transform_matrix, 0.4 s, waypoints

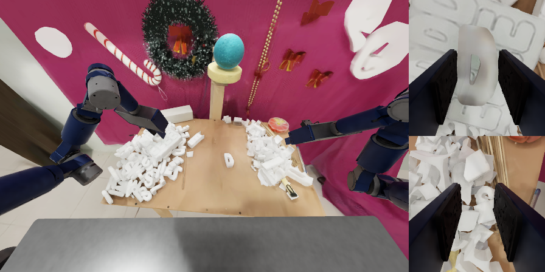R 464 -346 127, 47 8 -88, 18 -98 0, 26. L 519 193 110, 26 -15 -95, -37 -93 4, 34. Base. Head 0 49. Camera 120 2 550, 66 -1 -75, -1 -100 0
right matrix: 0.863 0.176 0.473 0.464 0.155 -0.984 0.083 -0.346 0.480 0.002 -0.877 0.127; gripper: 0.026
left matrix: 0.890 -0.374 0.260 0.519 -0.346 -0.926 -0.148 0.193 0.296 0.042 -0.954 0.110; gripper: 0.034
base: 0.000 0.000 0.000
head: 0.000 0.848

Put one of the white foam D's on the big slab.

right matrix: 0.863 0.176 0.474 0.464 0.155 -0.984 0.083 -0.345 0.481 0.002 -0.877 0.126; gripper: 0.025
left matrix: 0.889 -0.376 0.262 0.519 -0.348 -0.926 -0.148 0.203 0.298 0.040 -0.954 0.110; gripper: 0.023
